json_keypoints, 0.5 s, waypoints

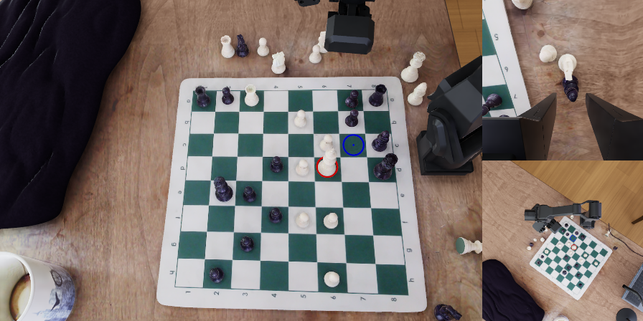R 133 -197 51, 0 0 -100, -13 -99 0, 29. Camera 238 233 578, 9 -36 -93, -100 -3 -8
{"arm": {"points": [133.6, -196.6, 171.2, 136.5, -172.7, 51.1, 130.3, -221.3, 51.2]}}

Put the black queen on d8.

{"arm": {"points": [134.8, -196.9, 148.3, 137.7, -172.5, 28.3, 131.2, -221.6, 28.4]}}
